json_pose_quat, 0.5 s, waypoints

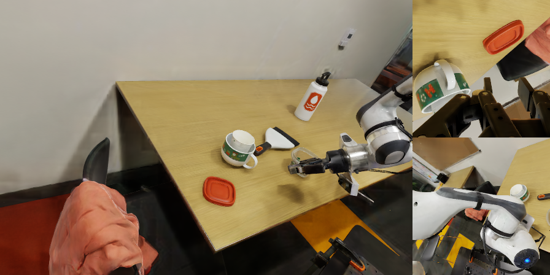R 438 -175 141, 62 56 -55, -35 82 45, 35. Camera 278 624 683, 45 -68 -58, -67 -68 28
{"arm": {"position": [0.438, -0.175, 0.141], "rotation": [0.377, -0.078, 0.877, 0.288], "gripper": 0.035}}

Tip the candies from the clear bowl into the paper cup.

{"arm": {"position": [0.409, -0.358, 0.137], "rotation": [0.497, -0.039, 0.867, 0.024], "gripper": 0.034}}
